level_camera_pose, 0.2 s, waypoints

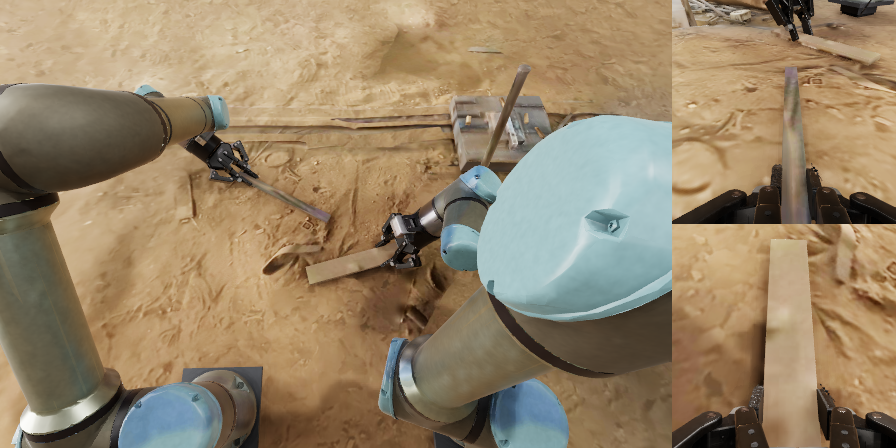R 127 795 263, -48 86 -14, -28 0 96, 45. L -229 794 478, 74 56 -38, -46 1 -89, 22. Camera 809, 1 92 40, 100 -1 0
R532699316452586486472500596045 L443699370574556462454501411022

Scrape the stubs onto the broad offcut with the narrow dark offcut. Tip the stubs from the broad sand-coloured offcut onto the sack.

R532698316452587486472500596005 L443699370574556462454501411000
